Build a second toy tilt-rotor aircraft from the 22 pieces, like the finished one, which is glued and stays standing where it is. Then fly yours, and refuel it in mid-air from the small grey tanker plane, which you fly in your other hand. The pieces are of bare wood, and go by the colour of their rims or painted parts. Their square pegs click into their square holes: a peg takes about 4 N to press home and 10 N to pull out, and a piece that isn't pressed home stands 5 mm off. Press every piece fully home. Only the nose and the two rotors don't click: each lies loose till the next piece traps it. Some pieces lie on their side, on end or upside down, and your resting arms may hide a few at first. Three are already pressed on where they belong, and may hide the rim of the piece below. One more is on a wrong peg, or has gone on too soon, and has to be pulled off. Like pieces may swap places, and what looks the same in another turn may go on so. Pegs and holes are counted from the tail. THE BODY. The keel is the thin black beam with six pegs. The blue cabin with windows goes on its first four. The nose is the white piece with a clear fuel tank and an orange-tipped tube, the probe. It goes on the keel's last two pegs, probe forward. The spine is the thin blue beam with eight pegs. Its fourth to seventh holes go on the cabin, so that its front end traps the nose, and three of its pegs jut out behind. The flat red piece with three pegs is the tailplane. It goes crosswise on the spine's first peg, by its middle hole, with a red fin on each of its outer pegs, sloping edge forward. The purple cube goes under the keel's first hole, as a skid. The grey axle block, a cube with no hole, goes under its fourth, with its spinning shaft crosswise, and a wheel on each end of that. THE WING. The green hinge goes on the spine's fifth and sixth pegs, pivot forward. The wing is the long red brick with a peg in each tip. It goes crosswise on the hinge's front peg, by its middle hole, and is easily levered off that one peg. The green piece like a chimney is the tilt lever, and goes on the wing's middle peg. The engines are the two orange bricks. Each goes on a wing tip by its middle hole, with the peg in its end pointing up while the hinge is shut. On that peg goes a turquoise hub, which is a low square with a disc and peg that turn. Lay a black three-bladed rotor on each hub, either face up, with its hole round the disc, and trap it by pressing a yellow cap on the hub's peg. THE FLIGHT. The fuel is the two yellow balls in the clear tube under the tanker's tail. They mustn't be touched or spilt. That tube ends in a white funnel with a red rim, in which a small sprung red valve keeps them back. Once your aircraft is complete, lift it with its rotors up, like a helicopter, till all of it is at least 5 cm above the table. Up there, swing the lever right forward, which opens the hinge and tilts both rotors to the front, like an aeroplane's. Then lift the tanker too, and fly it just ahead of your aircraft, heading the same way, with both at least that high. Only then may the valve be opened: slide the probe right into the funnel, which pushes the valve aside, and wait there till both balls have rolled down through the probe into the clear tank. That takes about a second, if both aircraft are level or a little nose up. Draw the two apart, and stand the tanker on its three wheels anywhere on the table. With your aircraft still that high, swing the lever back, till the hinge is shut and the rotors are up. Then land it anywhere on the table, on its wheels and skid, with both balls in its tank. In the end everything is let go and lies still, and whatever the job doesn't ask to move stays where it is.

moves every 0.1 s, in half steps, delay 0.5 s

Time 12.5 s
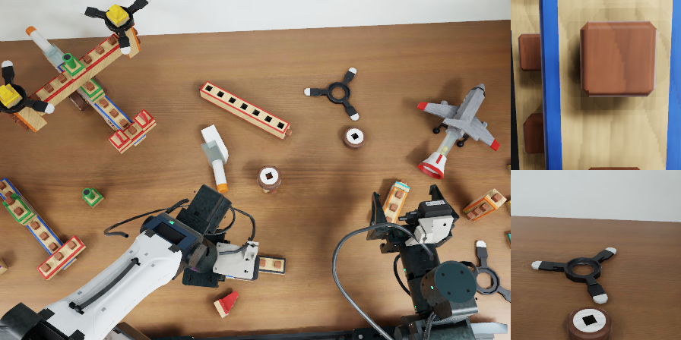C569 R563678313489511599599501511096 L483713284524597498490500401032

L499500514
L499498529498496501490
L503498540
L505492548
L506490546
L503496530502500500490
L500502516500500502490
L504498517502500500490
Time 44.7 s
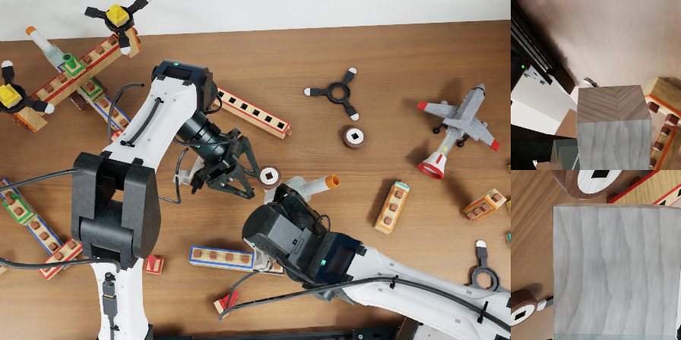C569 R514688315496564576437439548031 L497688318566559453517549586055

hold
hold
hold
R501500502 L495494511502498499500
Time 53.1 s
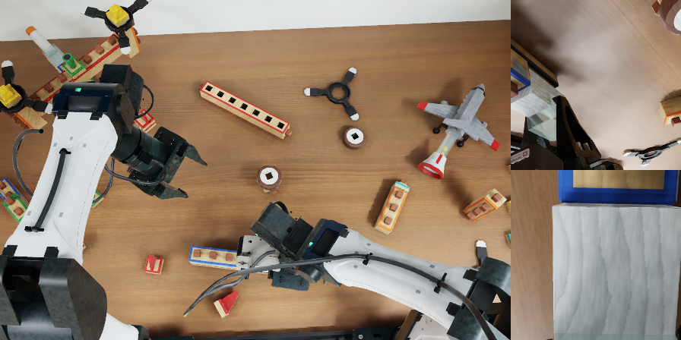C569 R509713287476597504512499599031 L471676318554584490551477583055

hold
R502502499498500500490
R502506499499500498490
R505510497497500497490
R505514497495500495490
R507518496496498493490
R508520494494500492490
R510518494495500495490
R510518494495500495490
R512518493496500493490
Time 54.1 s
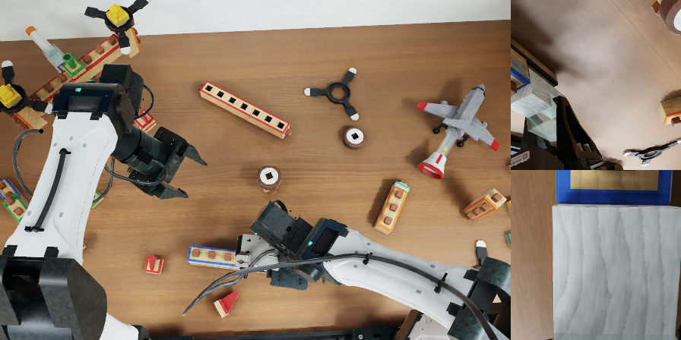C569 R508713288476597504512499599031 L471676318554584490551477583055

R510518492496500493490
R510518494495500495490
R510518492495500495490
R512516493496500493490
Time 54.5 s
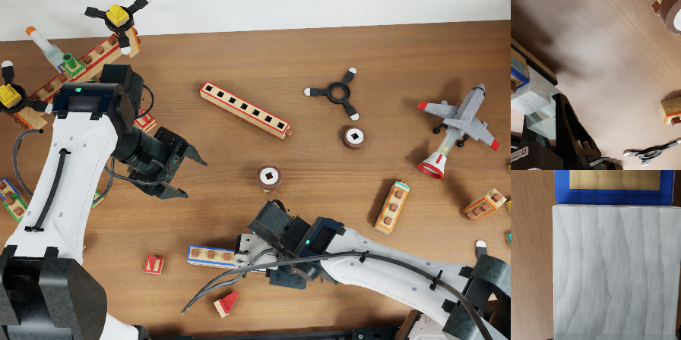C569 R508714288477597503512500599031 L471676318554584490551477583055

R512516493495500495490
R512516493495500495490
R512516493495500495490
R510516492495500495490
R510516492495500495490
R510516492495500495490
R510516492495500495490
R510516492495500495490
R500500498500500500490
R490484506503500505490
R493484504501500502490
R494486501500500502490
R499492498498498500490
R502500492497496497490
R499500496499498498490
R494500499500498500490
R494496499
R494496499
R494494499
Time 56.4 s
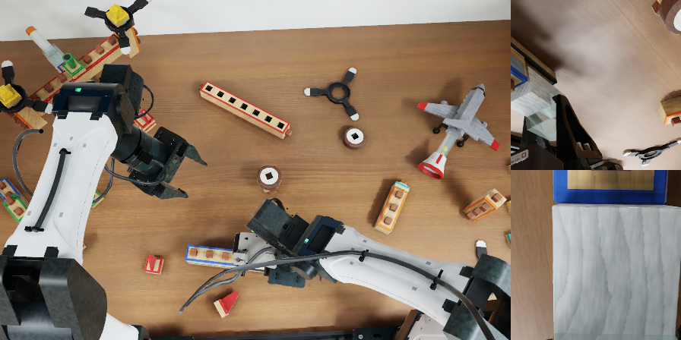C569 R507713288476597503512499599031 L471676318554584490551477583055

R496494499
R496496499
R496496499
R496496499
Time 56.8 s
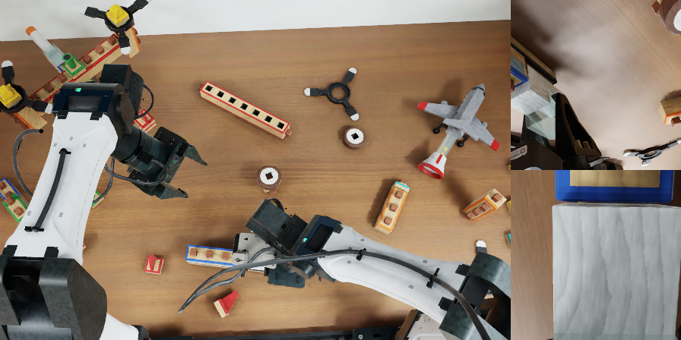C569 R507713288477597503511500599031 L471676318554584490551477583055

R496496499
R498496500
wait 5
R500502500
R500506498498500500490
R502508499497500497490
R505512497
R505516497495500495490
R507520496496500493490
R507518496495500495490
R507516496495500495490
R507516496495500495490
R507516496495500495490
R508516494
R508516494
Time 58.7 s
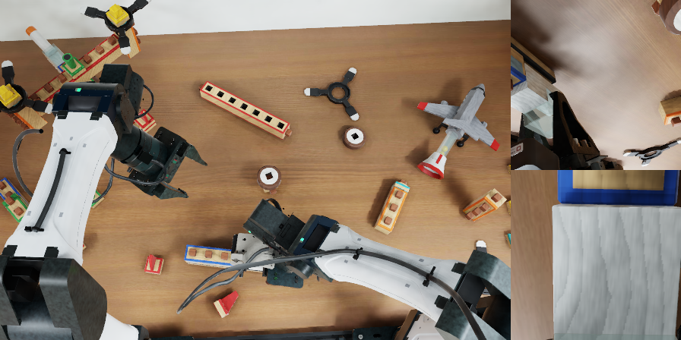C569 R507714288478597502511500599031 L471676318554584490551477583055

R508516494
R508516494
R507512496
R505504497
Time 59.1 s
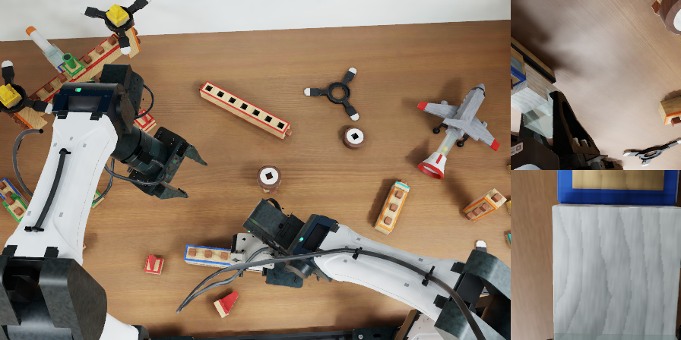C569 R507714288478598502511500599031 L471676318554584490551477583055

R505504497
R505502497
R505502497
R505504495
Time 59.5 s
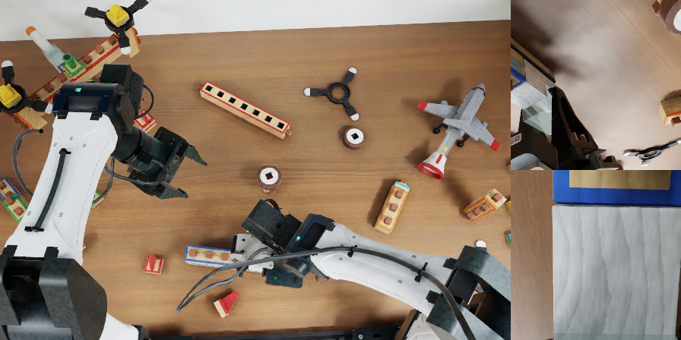C569 R507715288480598501511501599031 L471676318554584490551477583055

R505504495
R505504495
R505502495
R505502495
R505502495
R507502496
R512504495
R512508493500500500490
R514512491
R509508496502500500490
R504506499502500500490
R502502500500500500490
R501500502500500502490
